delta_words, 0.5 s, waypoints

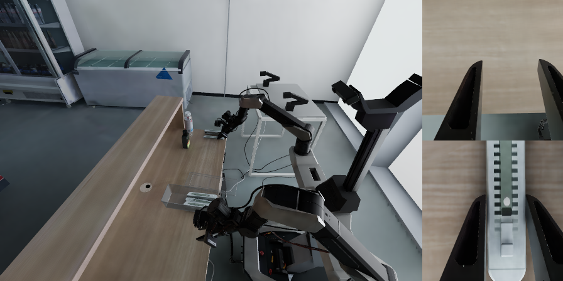R 54 852 1103, -63 77 9, 15 0 99, 22. L -42 728 340, -70 70 12, 17 0 99, 33. Camera 864, 0 62 78, 100 0 0

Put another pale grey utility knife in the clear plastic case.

R up 40 near 20 cw 1 tipleft 1 close 22 L away 1 tipaway 0 open 1
